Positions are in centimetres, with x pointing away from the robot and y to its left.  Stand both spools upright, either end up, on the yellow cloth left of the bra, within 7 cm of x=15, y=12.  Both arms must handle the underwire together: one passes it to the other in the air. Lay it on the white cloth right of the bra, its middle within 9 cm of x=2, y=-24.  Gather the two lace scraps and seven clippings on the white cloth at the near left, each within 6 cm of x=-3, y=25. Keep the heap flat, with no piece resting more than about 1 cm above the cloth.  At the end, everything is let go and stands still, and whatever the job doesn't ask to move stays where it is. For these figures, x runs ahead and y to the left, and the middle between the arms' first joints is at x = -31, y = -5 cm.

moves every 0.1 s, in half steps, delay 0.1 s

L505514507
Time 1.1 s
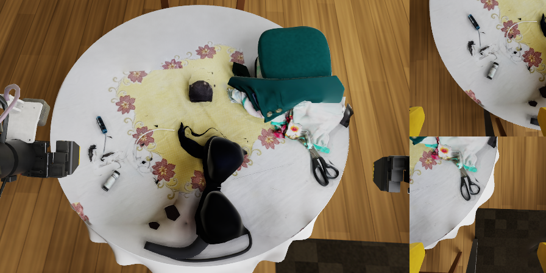C563 R601651307499587549600501499094 L428652318504587548600500492094

L510528514502500500500
L524560530506496499486
L537582538508496499486
L546604541508492499481
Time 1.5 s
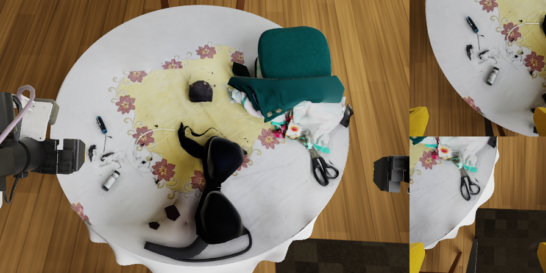C563 R601651307499587549600501499094 L431662324505586551600500490081

L548614544508490499488
L548620546508488499483
L543620547509486497488
L543626549506486499482
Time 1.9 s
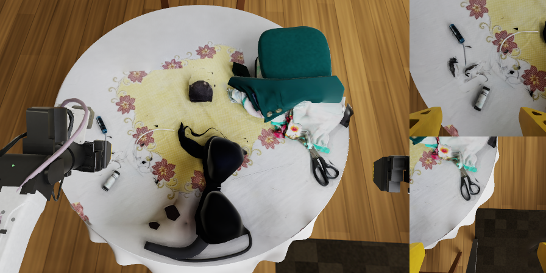C563 R601651307499587549600501499094 L441681334505582558600500491058

L543636549504486499487
L541634547502486500483
L537628546502486500489
L530606539502488500488
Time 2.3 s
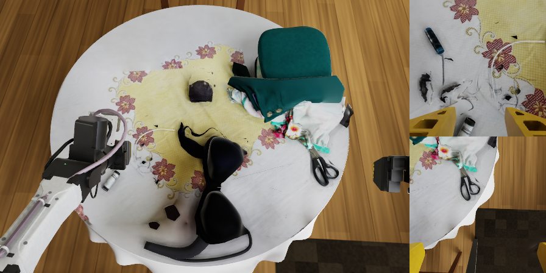C563 R601651307499587549600501499094 L450706345504579562600499494033

L526590530502488500493
L515560521502490500494
L510542514502492500500
L501522506502494502500
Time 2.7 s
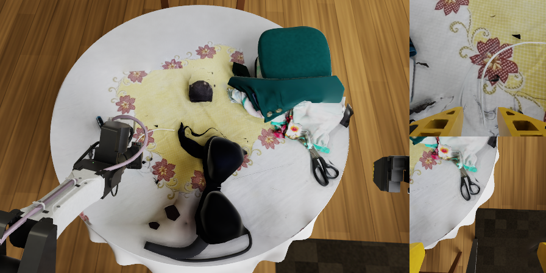C563 R601651307499587549600501499094 L453716349502578563600499497026

L500510502
L500504500
hold
hold
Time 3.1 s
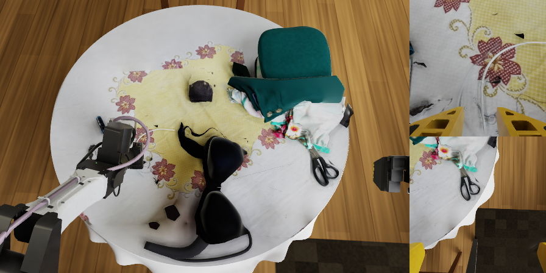C563 R601651307499587549600501499094 L453716349501578563600500498026

hold
hold
L500504498
hold
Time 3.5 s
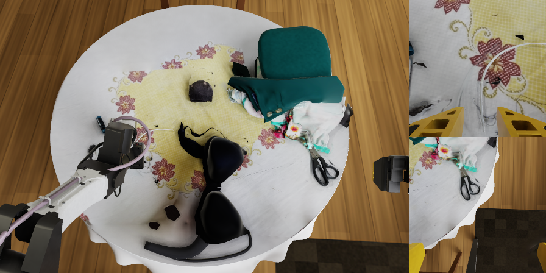C563 R601651307499587549600501499094 L453717349500578563600500499026

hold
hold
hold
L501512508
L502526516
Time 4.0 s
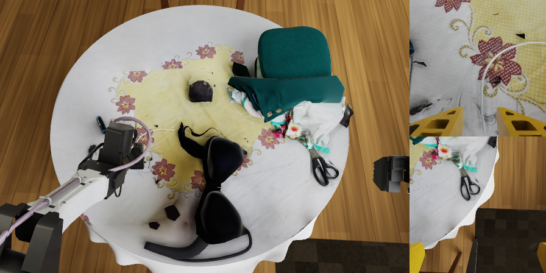C563 R601651307499587549600501499094 L453717350500577564600500499026

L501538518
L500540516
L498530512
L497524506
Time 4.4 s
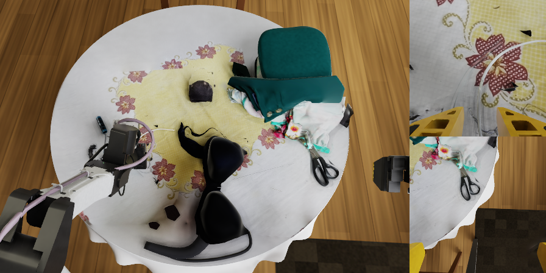C563 R601651307499587549600501499094 L454724352500577563600500499026

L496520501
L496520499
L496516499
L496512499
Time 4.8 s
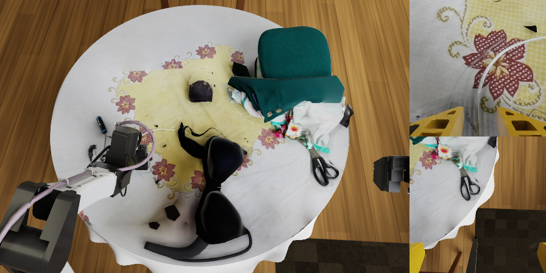C563 R601651307499587549600501499094 L454727352500577563600500499026

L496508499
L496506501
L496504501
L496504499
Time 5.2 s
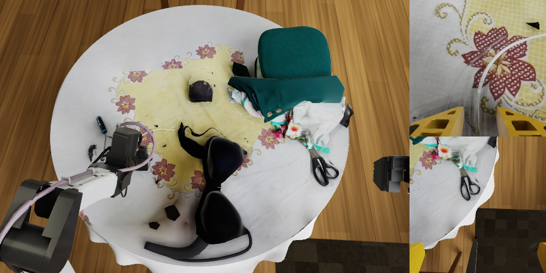C563 R601651307499587549600501499094 L454728352500577563600500499026

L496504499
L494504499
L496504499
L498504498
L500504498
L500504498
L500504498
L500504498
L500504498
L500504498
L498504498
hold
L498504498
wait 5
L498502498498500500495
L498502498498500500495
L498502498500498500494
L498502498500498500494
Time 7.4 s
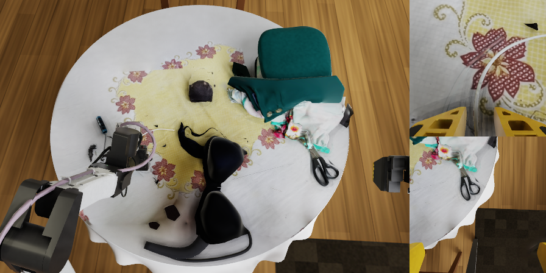C563 R601651307499587549600501499094 L454728353501577564600500498019

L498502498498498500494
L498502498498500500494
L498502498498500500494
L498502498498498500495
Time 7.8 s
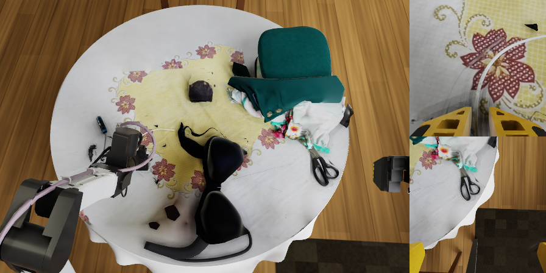C563 R601651307499587549600501499094 L454728353501577564600500498011

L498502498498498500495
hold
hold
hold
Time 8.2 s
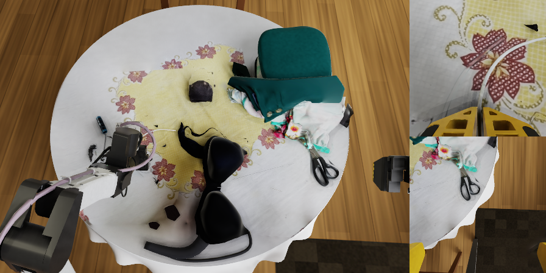C563 R601651307499587549600501499094 L454728353501577564600500498003

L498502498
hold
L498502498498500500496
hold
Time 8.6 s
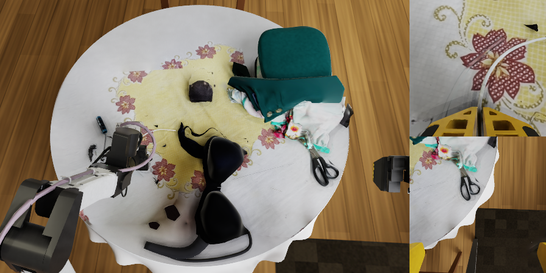C563 R601651307499587549600501499094 L454728353501577564600500498002

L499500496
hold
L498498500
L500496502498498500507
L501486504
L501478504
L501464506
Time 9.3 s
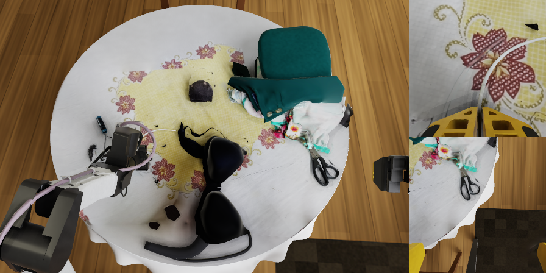C563 R601651307499587549600501499094 L454728353500578563600501498003

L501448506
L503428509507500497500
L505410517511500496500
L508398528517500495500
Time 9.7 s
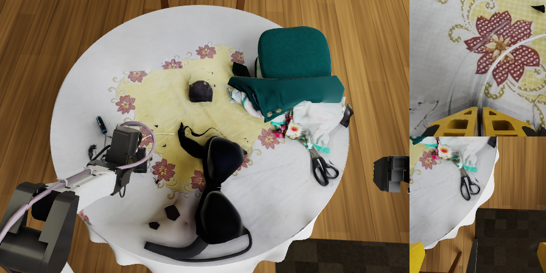C563 R601651307499587549600501499094 L453727347498584554600503498003

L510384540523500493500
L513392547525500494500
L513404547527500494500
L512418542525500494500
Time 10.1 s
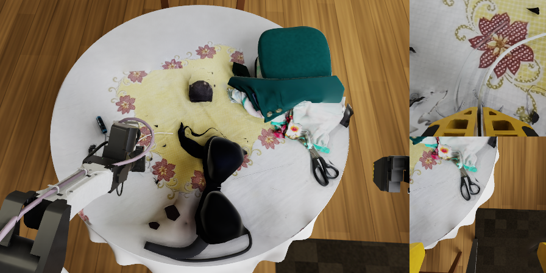C563 R601651307499587549600501499094 L453723348499584555600503498003

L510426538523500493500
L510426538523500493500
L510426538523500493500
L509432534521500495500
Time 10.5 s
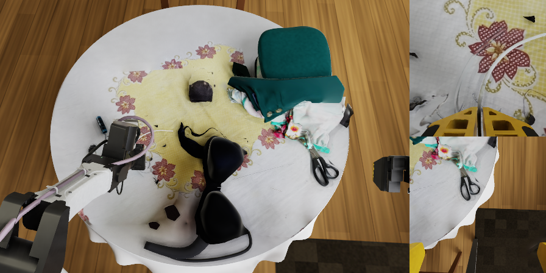C563 R601651307499587549600501499094 L453719350499581558600502499003

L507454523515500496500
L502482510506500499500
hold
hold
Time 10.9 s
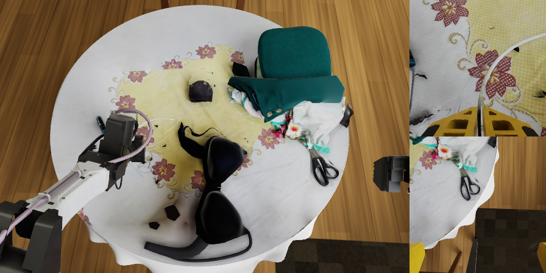C563 R601651307499587549600501499094 L454713353501578563600500499003

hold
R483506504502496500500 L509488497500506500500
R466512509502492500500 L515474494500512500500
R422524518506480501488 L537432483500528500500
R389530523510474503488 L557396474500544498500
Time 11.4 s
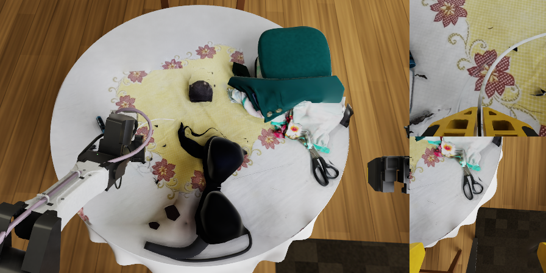C563 R592655310495587549600501509086 L455709351504579561600501493003

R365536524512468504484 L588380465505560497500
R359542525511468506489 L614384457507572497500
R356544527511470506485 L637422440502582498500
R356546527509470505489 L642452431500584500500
